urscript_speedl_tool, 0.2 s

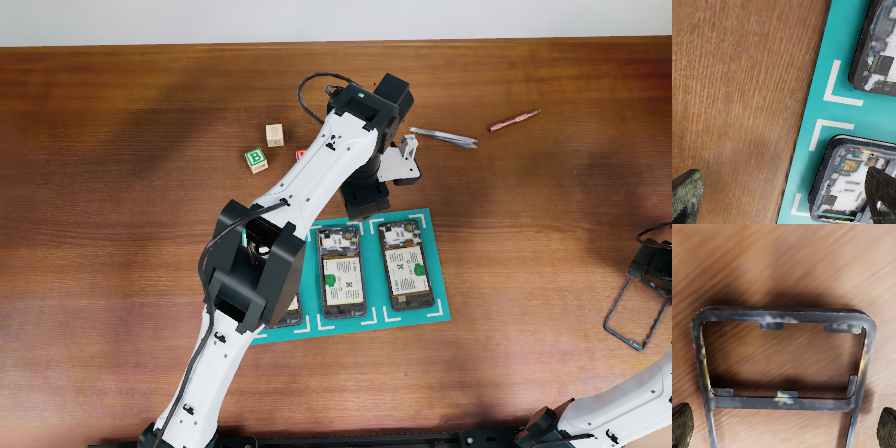R 542 888 225, 1 100 2, 81 0 -58, 88. L 44 843 367, -1 100 -2, 32 -1 -95, 76. Camera 907, 1 94 35, 100 -1 0

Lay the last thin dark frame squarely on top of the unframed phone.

speedl(in_tool([-0.001, 0.000, 0.002, 0.00, 0.00, 0.00]), a=5) # right
rq_move(10) # right
speedl(in_tool([-0.083, -0.092, 0.011, -0.06, -0.07, -0.27]), a=5) # left
rq_move(33) # left
